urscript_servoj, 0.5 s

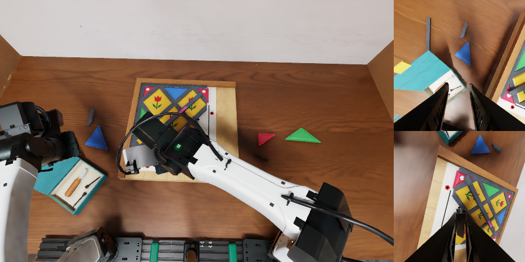R joints 57 101 85 -46 3 -53, 258 103 165, 30 36 -88, 89 23 39, 14. L joints 21 70 58 -54 2 1, 267 354 176, 40 15 -90, 37 -93 0, 34. Camera 48 -1 751, 43 -1 -90, 1 -100 2
servoj([0.9943, 1.7694, 1.4789, -0.8002, 0.0499, -0.9288]) # right
rq_move(215) # right
servoj([0.3706, 1.2145, 1.0118, -0.9355, 0.0267, 0.0104]) # left
rq_move(159) # left

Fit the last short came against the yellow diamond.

servoj([0.9326, 1.9914, 1.8310, -1.1741, 0.0091, -0.3818]) # right
rq_move(233) # right
servoj([0.3717, 1.2145, 1.0118, -0.9350, 0.0267, 0.0104]) # left
rq_move(158) # left
